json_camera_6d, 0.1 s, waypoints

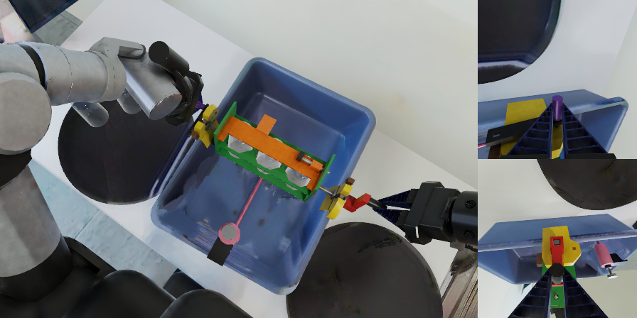R 290 98 704, -46 4 89, -51 81 -30, 16. L -100 -134 839, 16 -3 99, 39 -92 -9, 13. Camera 935, 0 -27 -96
{"right": {"position": [0.290, 0.098, 0.704], "rotation": [0.726, 0.590, 0.353, -0.508, 0.807, -0.302], "gripper": 0.016}, "left": {"position": [-0.100, -0.134, 0.839], "rotation": [-0.908, -0.396, 0.138, 0.386, -0.918, -0.091], "gripper": 0.013}}

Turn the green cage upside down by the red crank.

{"right": {"position": [0.290, 0.099, 0.704], "rotation": [0.729, 0.586, 0.354, -0.508, 0.810, -0.294], "gripper": 0.040}, "left": {"position": [-0.100, -0.134, 0.839], "rotation": [-0.903, -0.402, 0.152, 0.392, -0.915, -0.093], "gripper": 0.036}}
